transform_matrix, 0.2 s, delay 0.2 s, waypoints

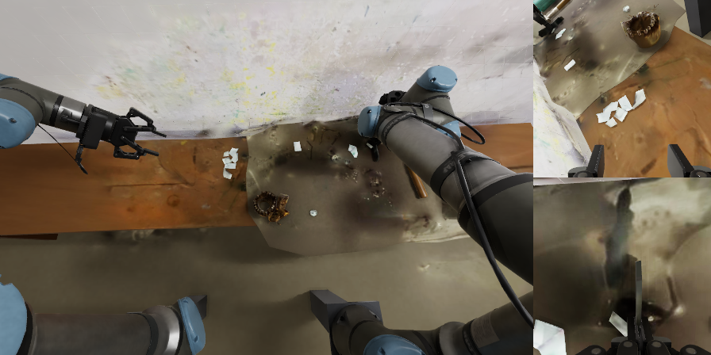R 611 -473 22, -1 0 -100, -2 -100 0, 5. L 546 259 181, -6 -73 -68, -78 46 -43, 55. Camera 240 -38 736, 33 -2 -95, -4 -100 1
right matrix: 1.000 -0.024 -0.006 0.611 -0.024 -1.000 -0.004 -0.473 -0.006 0.004 -1.000 0.022; gripper: 0.005
left matrix: -0.628 -0.776 -0.063 0.546 -0.502 0.465 -0.729 0.259 0.595 -0.426 -0.682 0.181; gripper: 0.055

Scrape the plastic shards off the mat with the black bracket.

right matrix: 1.000 -0.028 -0.002 0.612 -0.028 -1.000 -0.003 -0.438 -0.002 0.003 -1.000 0.022; gripper: 0.000
left matrix: -0.627 -0.776 -0.063 0.546 -0.502 0.465 -0.729 0.258 0.595 -0.426 -0.681 0.181; gripper: 0.056
